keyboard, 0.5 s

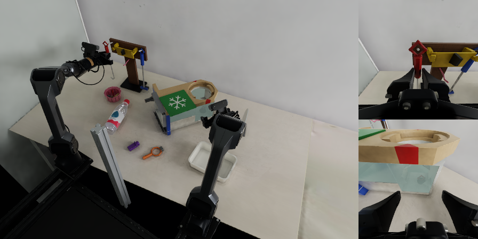R 160 918 836, -37 52 77, 90 -1 44, 99. L -374 761 1119, 40 25 88, 91 0 -41, 17. Camera 993, 0 75 66, 100 0 0

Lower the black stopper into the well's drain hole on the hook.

L> d7 f9 w21 k1 q1 j1 x17
